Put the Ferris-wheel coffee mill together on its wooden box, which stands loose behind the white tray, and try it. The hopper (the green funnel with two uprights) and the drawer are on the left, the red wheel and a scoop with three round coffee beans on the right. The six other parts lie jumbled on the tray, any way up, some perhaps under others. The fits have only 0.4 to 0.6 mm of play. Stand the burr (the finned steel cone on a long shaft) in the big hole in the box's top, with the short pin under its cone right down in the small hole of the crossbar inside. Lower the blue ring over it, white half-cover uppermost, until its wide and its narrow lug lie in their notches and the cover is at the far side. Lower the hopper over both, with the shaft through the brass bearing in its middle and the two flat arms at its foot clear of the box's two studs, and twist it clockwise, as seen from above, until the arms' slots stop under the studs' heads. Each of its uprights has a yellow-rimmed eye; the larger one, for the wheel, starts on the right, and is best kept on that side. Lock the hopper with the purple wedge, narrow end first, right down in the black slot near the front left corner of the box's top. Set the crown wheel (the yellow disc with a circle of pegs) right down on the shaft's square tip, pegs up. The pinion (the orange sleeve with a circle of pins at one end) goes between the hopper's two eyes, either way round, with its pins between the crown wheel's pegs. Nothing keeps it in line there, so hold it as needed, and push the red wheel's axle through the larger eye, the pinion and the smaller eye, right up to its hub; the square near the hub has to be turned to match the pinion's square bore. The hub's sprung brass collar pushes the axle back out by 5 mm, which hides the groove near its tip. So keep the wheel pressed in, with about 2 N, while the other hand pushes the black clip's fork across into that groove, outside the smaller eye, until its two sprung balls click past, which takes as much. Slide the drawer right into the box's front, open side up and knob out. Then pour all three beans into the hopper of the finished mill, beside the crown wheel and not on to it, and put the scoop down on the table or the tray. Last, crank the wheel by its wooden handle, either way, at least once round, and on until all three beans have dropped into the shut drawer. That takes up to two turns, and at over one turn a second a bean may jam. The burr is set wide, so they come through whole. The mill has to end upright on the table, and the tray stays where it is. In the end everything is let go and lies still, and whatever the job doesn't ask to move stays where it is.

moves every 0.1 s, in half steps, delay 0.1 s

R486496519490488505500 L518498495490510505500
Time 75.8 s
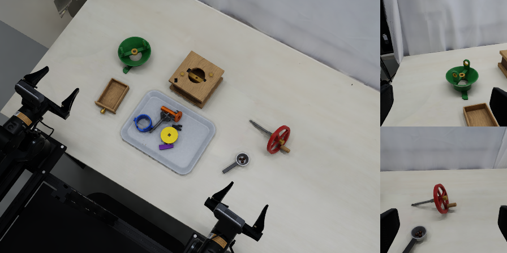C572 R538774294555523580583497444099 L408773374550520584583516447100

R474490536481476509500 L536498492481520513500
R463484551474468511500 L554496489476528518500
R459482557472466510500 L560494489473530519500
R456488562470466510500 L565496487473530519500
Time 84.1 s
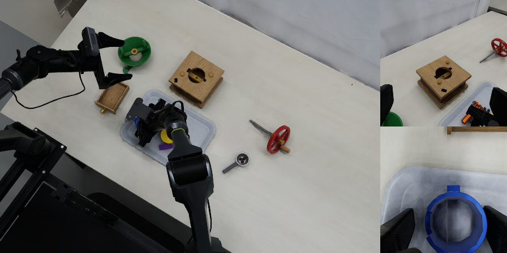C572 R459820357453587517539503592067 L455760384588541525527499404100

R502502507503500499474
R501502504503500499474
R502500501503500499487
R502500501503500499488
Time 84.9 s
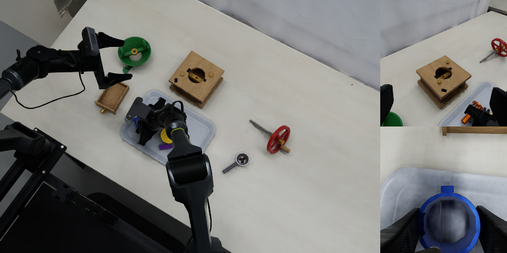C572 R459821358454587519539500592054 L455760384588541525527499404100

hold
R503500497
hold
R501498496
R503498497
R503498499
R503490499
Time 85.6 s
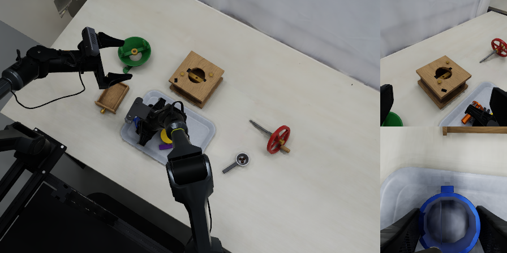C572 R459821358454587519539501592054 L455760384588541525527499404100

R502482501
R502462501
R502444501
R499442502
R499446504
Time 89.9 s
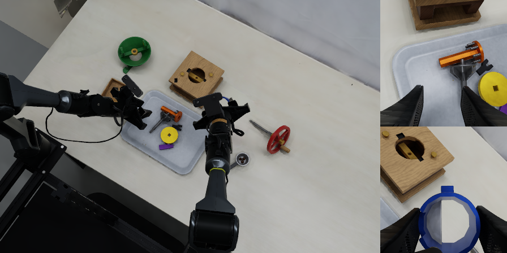C572 R522786362509568573592466521053 L465807364553580528562486423036

R497486482526500523490 L521538454514490496495
R479490473525494529490 L518526462513492493495
R465492464523490532490 L516518467511494491495
R467494471519490527490 L513512477509496492500
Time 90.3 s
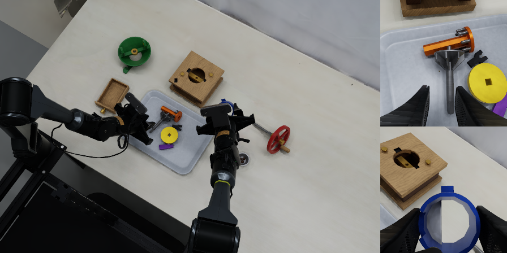C572 R524785358504558581596475514053 L468813356553577537566490426025

R464496474513490525490 L507508490506500495500
R465496477511490524490 L503504497
R465498477509490524490 L501504498
R467498479508490521490 L501504498
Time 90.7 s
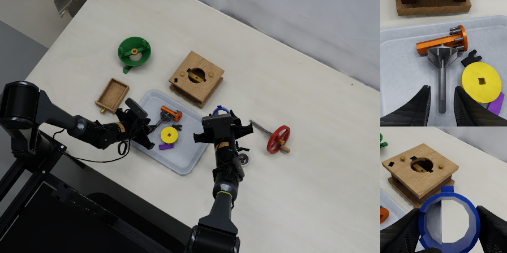C572 R520784353494553585598487515053 L469814354554574539567490427024

R470498482507490517490 L503504499
R474498488505492512490 L503504499
R476500488505492510490
R477500487503494511490
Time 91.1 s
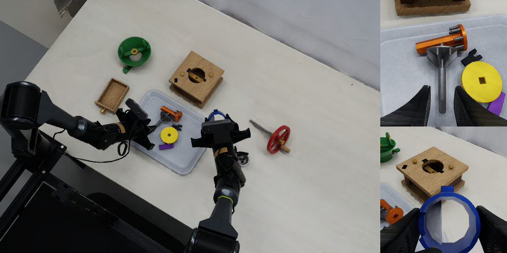C572 R518784350488550586598493517053 L469814354554574539567491426024

R477500487505492512490
R475500486504492514490
R478500489503492509490
R481498492504494508490
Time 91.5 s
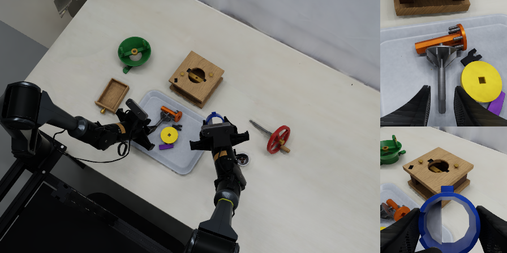C572 R516784349485549586598498519053 L469814354554574539566491426024

R487498496503496505490
R486498498503496505490
R488498498503496505490
R488500498
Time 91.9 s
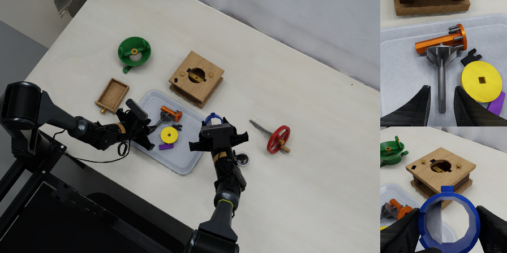C572 R515784348484549586598499519053 L469814354554574539566491426024

R490500499
R494500500
hold
hold
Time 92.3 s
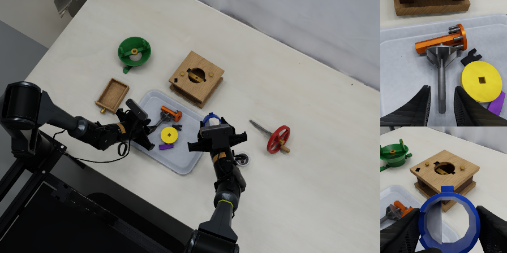C572 R514784348482547586598500521053 L469814354554574539566491426024

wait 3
L512518510502494501500
L525534520502490501500
L531536522503492499500
L533528523501494496500
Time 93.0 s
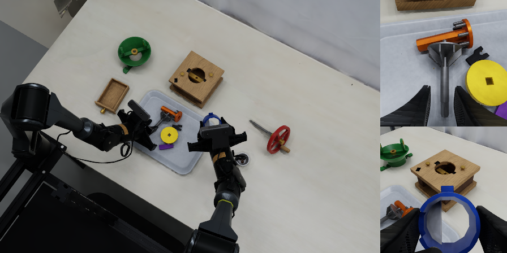C572 R514784348482547586598500521053 L470818355552575541568493427024

L526516518501496496500
L521508515
L514500510
L510498509
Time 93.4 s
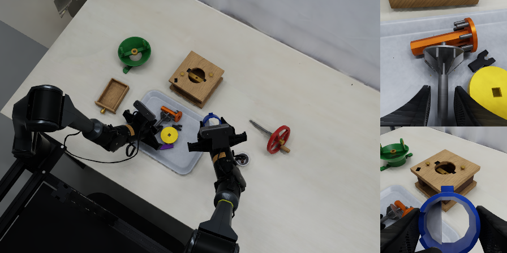C572 R514784348482547586598500521053 L473822357552575542569493428024

L508496509
L508494507
L508494507501498496476
L508494507501498496476
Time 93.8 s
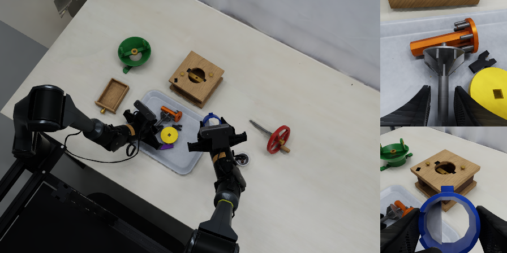C572 R514784348482547586598500521053 L474823357552574542569493428017

L505496506501498498490
L505496504501498498491
L503496503501500498491
L503496503501500498491
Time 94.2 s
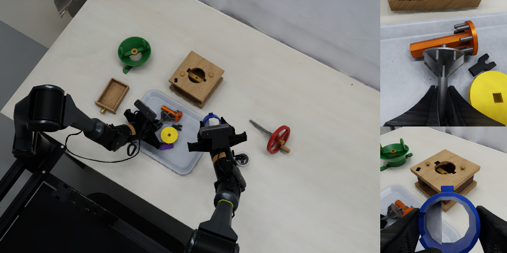C572 R514784348482547586598500521053 L474822357552574543570492429010

L502496501
L503496499
L501496498
L501496498
L500494500
L500494500
L499490497
L497484495
L494464494
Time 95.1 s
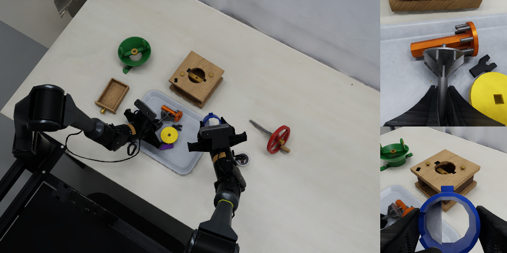C572 R514784348482547586598500521053 L474822358552574543570492429010

L491448489
L488448486
L486458483
L490478486
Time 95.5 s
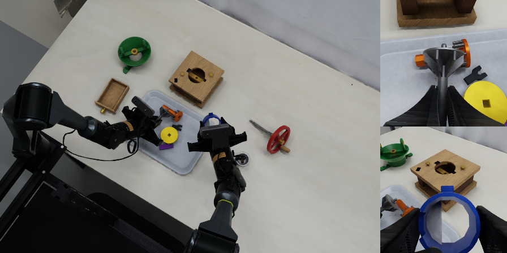C572 R514784348482547586598500521053 L474814358553572545571492430010

L491490487497504503491
L496498486497504503491
L498500487
L498500487
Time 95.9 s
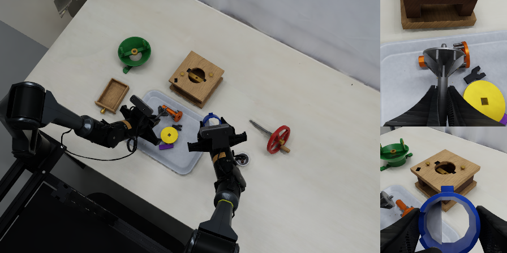C572 R514784348482547586598500521053 L473812358552573545571493430010

L500498487
L499498489
L500500494
hold
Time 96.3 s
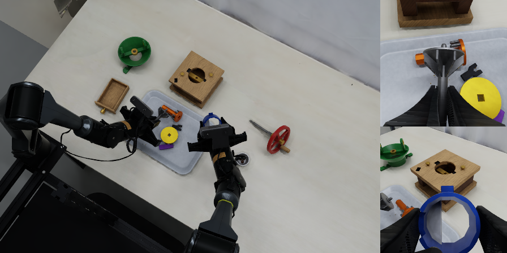C572 R514784348482547586598500521053 L473812357552573544570492429010

hold
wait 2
L485492502487490496491
L472484502475478494491
L465478498465472491491
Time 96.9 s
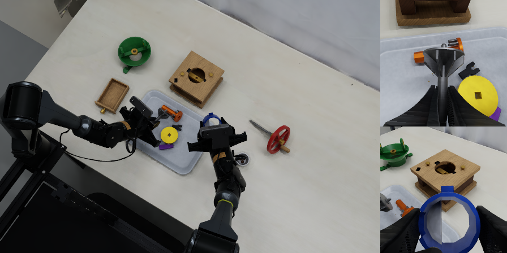C572 R514784348482547586598500521053 L472811356552574542571489431010

L463476497463468491491
L475476494462470488491
L484476491460474486491
L506482495459474483491
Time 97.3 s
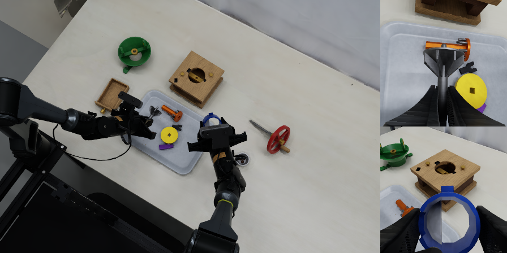C572 R514784348482547586598500521053 L468806355551579535580471448010

L524486497460476479491
L539486502460476479491
L551484505459474477491
L554484508461476477491
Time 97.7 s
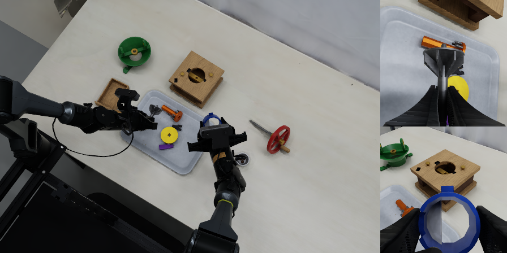C572 R514784348482547586598500521053 L470803355555579526583454468010

L551490510458474479491
L549490511458476481491
L548488513457476483491
L545488516457478483491
